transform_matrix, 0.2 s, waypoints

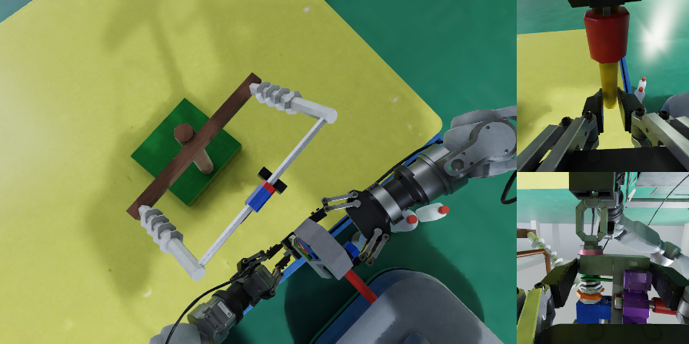R 398 35 344, 12 98 -18, -99 12 -3, 76. L 421 47 133, 0 -87 -50, -100 0 0, 16. Camera 463 91 957, 14 -13 -98, -67 -74 0
right matrix: 0.009 -0.992 0.123 0.398 -0.179 0.119 0.977 0.035 -0.984 -0.031 -0.177 0.344; gripper: 0.076
left matrix: 0.001 -1.000 0.001 0.421 -0.499 -0.001 -0.866 0.047 0.866 0.000 -0.499 0.133; gripper: 0.016

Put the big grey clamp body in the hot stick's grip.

right matrix: 0.007 -0.992 0.124 0.398 -0.181 0.120 0.976 0.034 -0.984 -0.029 -0.178 0.339; gripper: 0.034
left matrix: 0.002 -1.000 0.000 0.421 -0.501 -0.001 -0.865 0.047 0.865 0.001 -0.501 0.133; gripper: 0.000
